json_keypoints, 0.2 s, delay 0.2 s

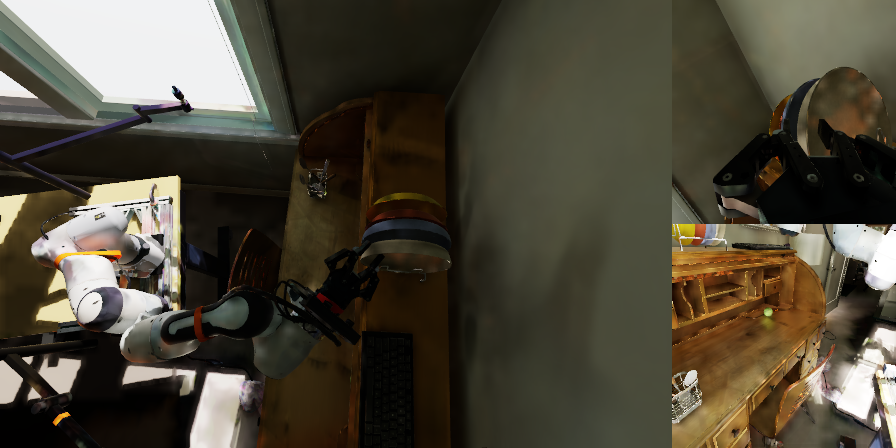R 835 -202 600, 75 64 15, 63 -63 -45, 38. Camera 739 -320 1270, 3 28 -96, 99 -13 0
{"arm": {"points": [744.4, -278.8, 582.1, 816.3, -183.3, 612.8, 852.8, -219.9, 586.6]}}

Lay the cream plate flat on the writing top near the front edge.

{"arm": {"points": [747.8, -279.9, 581.5, 822.1, -186.2, 612.1, 857.4, -223.2, 585.5]}}
